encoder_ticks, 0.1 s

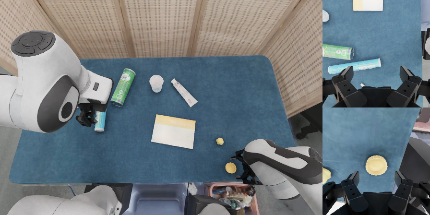R joints 15 -8 -43 -173 19 152 -14, 231 -320 53, -9 33 -94, -97 -25 1, 66. L joints -1 -41 0 -153 1 112 45, 331 249 320, 0 2 -100, -100 3 0, 85. Camera 158 1 878, 35 6 -93, 15 -99 -1
2220,1952,1563,79,2270,3775,1885,66,2040,1586,2050,307,2059,3327,2565,85

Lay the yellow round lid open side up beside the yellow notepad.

2258,1986,1533,96,2355,3755,1808,66,2040,1586,2050,307,2059,3327,2565,85
